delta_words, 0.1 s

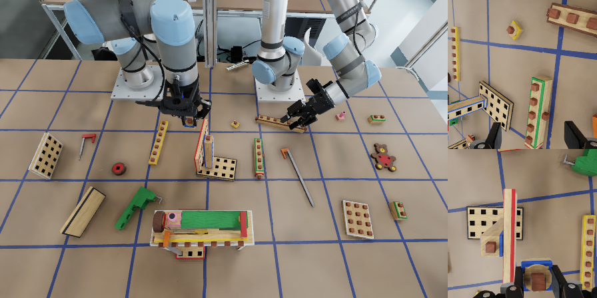R -82 519 394, 0 100 0, -100 0 8, 31. L 277 656 498, -69 71 -15, 71 70 7, 66. Camera 809, 4 87 50, 100 -4 0

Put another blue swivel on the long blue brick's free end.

R right 24 down 2 near 9 cw 2 close 31 L right 4 down 4 away 6 tipaway 3 ccw 3 tipright 1 close 1
